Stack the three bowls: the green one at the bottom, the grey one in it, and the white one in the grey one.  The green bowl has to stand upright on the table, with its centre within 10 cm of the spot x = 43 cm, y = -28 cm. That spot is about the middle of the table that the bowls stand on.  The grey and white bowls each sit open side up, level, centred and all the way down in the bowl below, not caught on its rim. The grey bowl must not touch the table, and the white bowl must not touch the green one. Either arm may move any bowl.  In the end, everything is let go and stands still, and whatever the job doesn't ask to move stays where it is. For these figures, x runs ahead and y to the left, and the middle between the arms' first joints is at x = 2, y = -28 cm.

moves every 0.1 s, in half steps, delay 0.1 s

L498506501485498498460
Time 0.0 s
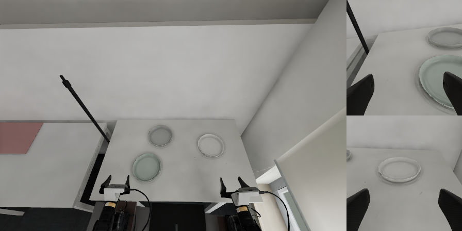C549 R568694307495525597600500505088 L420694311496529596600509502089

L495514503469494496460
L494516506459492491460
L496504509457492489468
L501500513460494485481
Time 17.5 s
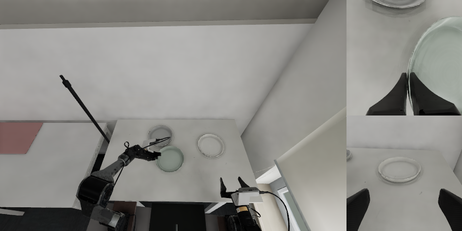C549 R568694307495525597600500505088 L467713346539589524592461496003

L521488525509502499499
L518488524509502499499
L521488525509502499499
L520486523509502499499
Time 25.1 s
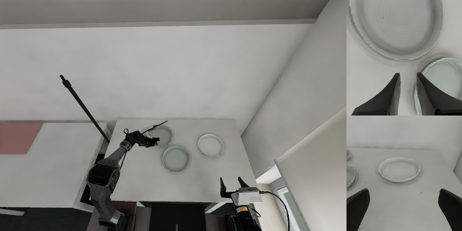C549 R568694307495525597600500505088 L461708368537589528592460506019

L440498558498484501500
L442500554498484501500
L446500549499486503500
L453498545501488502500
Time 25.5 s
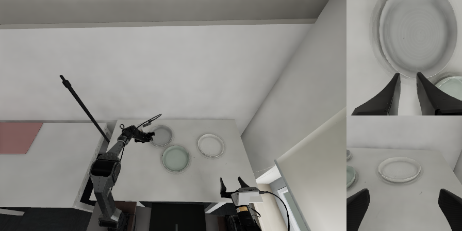C549 R568694307495525597600500505088 L453710377535589528591460515019

L466494529501492502500
L472492523503492501500
L474492522503492501500
L472492523504492502500
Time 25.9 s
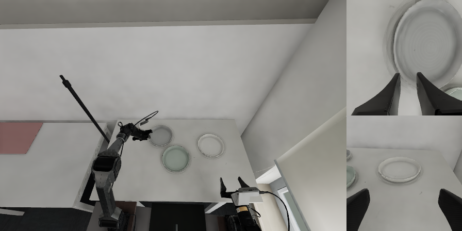C549 R568694307495525597600500505088 L448711382533590528590460520019

L474490522504494502500
L477488517504496502500
L479486516504496502500
L479486516504496502500
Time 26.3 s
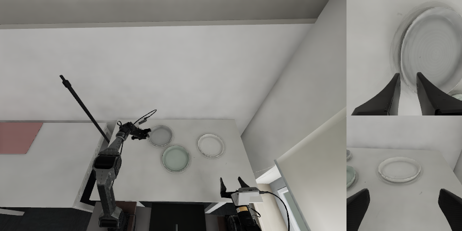C549 R568694307495525597600500505088 L446713385533590528589461523019

L479486516504494502500
L481486515506494501500
L483484511506496501500
L487482509506498501500
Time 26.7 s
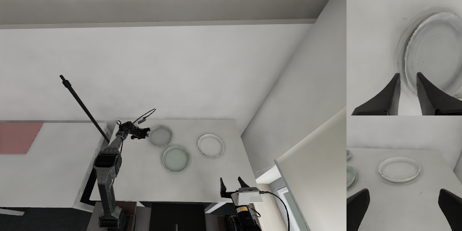C549 R568694307495525597600500505088 L444714386532591528589461525019

L490480506506498501500
L492478505507500503500
L492478503507500503500
L492478505507498503500
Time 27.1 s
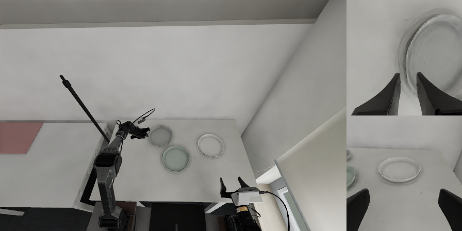C549 R568694307495525597600500505088 L443714387532591527589461525019

L493480504506498501500
L493480504506498501500
L493478504507500500500
L493478504508500502500
L493478504507500503500
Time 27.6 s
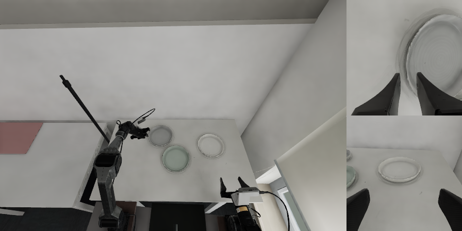C549 R568694307495525597600500505088 L443714387532591527589461525019

L493478504506500501500
L493478504507498500500
L493480504507498500500
L493480504508498502500
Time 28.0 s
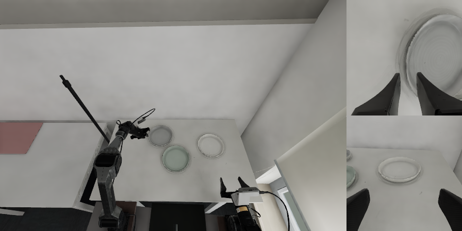C549 R568694307495525597600500505088 L443714386532591527589461525019

L493480504507498503500
L493480504507498500500
L493478504507498500500
L493478504508500502500
L493478504508500502500
L492478505508498502500
L493478504508498502500
L493478504507498500500
L493478504507498500500
L492478505508498502500
L493478504508498502500
L493478504508498502500
L493478504507498500500
L493478507508498502500
L493478507508498502500
L494478506508498502500
L492478505508498502500
L492478505508498502500
L493478507508498502500
L493478507508498502500
L493478507508498502500
L492478505508498502500
L492478505508498502500
L493478504507498500500
L495484503506500501500
L497488502503500501500
L497488502
L497488502
L497488502
L497488502
L497488502
L497490502
L497490502
L498490501
L500492500
L500492500
L500492500
L500492500
L500494500
L500494500
L500496500
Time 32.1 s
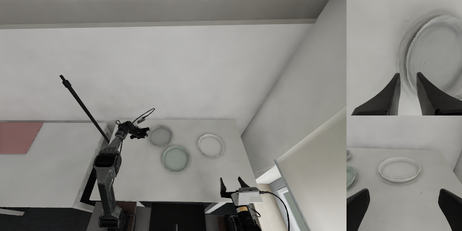C549 R568694307495525597600500505088 L443713387532591528589461525020

hold
hold
R503494505486504504460 L506514506503500501500
R508488509470508509460 L509532511504500502500
R509480518459512514460 L516548514
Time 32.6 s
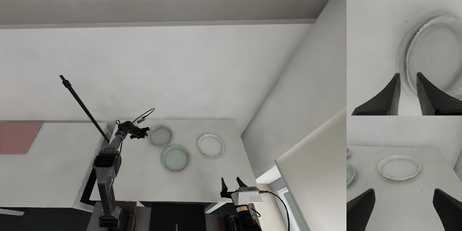C549 R568695307495527596600500505074 L443713387532591528589461525020

R511472524458514515468 L520560513504498502500
R509478530458512515481 L523558509
R509486532456510516494 L521550508
R504496533454510517500 L516536506
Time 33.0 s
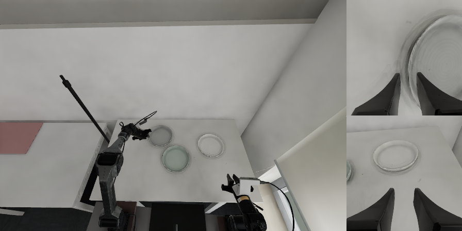C549 R570692310499552586600509496023 L445720388530590530589462525020

R500500533455506519500 L512526504
R497506533455504519500 L509522504
R496510531455504519500 L509520504
R494514532455504522500 L509520504
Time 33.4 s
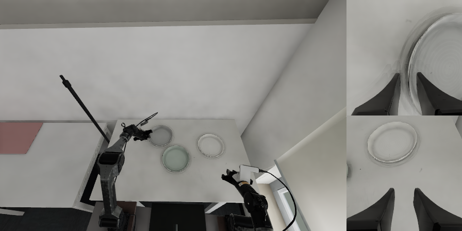C549 R570692315497569572598516488023 L446723389530590531589462525020

R494516535456504524500 L509522504
R497516547458508527500 L508518502
R502516558462508529500 L508514502
R507512562475510523500 L507512500500500500481
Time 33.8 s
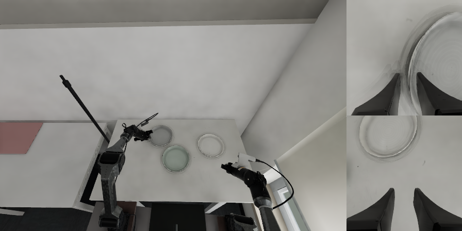C549 R571696324490586551595524478023 L446724389530590531589462525020

R510506560486510519500 L506512501500500500481
R509498547494508513500 L506512501500500500494
R508490538499506510500 L506512501
R500486519502502506500 L504492500
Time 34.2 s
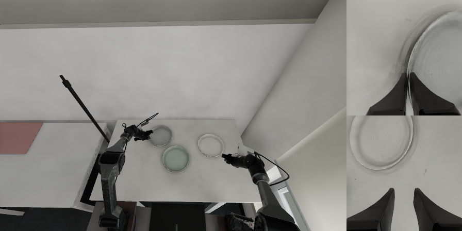C549 R574699335486589543591529470023 L447724389530590531589462525003

R494484506 L506472501500502500500
R491482496 L508448497500508500499
R488482493 L510424494500512500499
R490482492 L520416483504514500499
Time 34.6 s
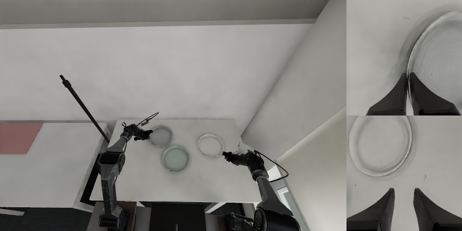C549 R575700337486589544590529468023 L447721388531591528590463523003

R490482492 L528420473504514500499
R490482492 L540438455503516498499
R488482493 L553456438499518498499
R488482493 L547474444499516498499
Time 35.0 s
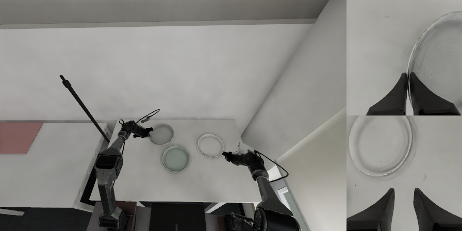C549 R575700337486589544590530468023 L450709384533590527591462515003

R490484492 L551484442499514498499
R489484490 L554490439501514497499
R489486490 L554494444501514497499
R491486489 L557498445502514496499
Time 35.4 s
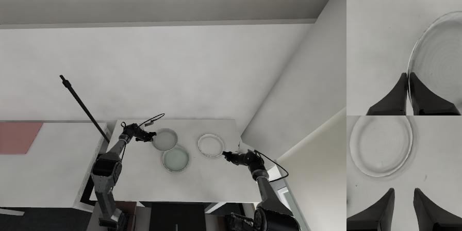C549 R575699337486589544590530468023 L457707373535591522593463507003

R491486489 L559504443503514498499
R489486490 L551506451502512496499
R489486490 L549510454502512496499
R489486490 L543512460502510496499
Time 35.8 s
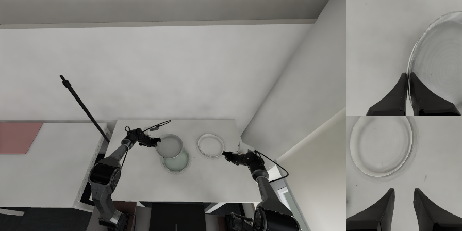C549 R575699337486588544590530468023 L465706363537591519593463499003

R489486490 L540512462502508496499
R489486490 L528510477
R492486491 L524510482501504497499
R495490496 L524512485
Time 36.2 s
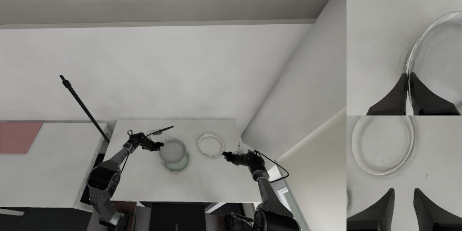C549 R574699337485589544590531469023 L469707357538591518592462494003

R499496498 L525512484501504497499
L524512485
L520512490
L518512491499502498499
